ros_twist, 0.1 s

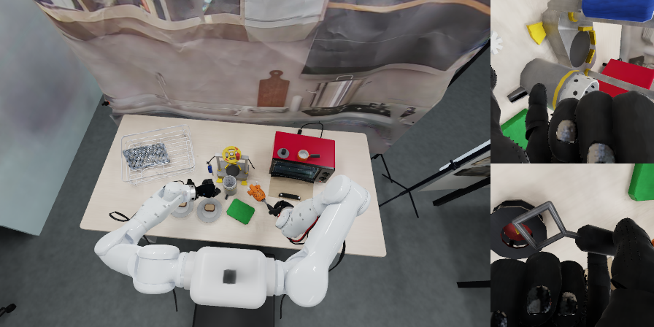R 332 -165 93, 16 79 -59, -51 58 64, 17, tips 0 -141 190, 4 -168 185, -4 -127 90, 6 -125 86, 10 -127 69. L 426 160 87, 47 7 -88, 27 -96 7, 39, tips -33 134 191, -26 179 185, -11 134 94, -1 132 79, 10 126 67. Camera -47 -36 1305, 46 2 -89, 7 -100 1

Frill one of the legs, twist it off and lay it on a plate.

right_twist: {linear: {x: -0.013, y: 0.037, z: -0.013}, angular: {x: 0.01, y: -0.01, z: 0.44}}
right_gripper: {position: 0.000}
right_thumb: {thumb_x: 0.000, thumb_y: 0.000, thumb_z: 0.000}
right_index: {index_x: 0.000, index_y: 0.000, index_z: 0.000}
right_middle: {middle_x: 0.000, middle_y: 0.000, middle_z: 0.000}
right_ring: {ring_x: 0.000, ring_y: 0.000, ring_z: 0.000}
right_little: {little_x: 0.000, little_y: 0.000, little_z: 0.000}
left_twist: {linear: {x: -0.041, y: 0.039, z: -0.148}, angular: {x: 0.35, y: -0.34, z: -0.21}}
left_gripper: {position: 0.041}
left_thumb: {thumb_x: 0.000, thumb_y: 0.000, thumb_z: 0.000}
left_index: {index_x: 0.000, index_y: 0.000, index_z: 0.000}
left_middle: {middle_x: 0.000, middle_y: 0.000, middle_z: 0.000}
left_ring: {ring_x: 0.000, ring_y: 0.000, ring_z: 0.000}
left_little: {little_x: 0.000, little_y: 0.000, little_z: 0.000}
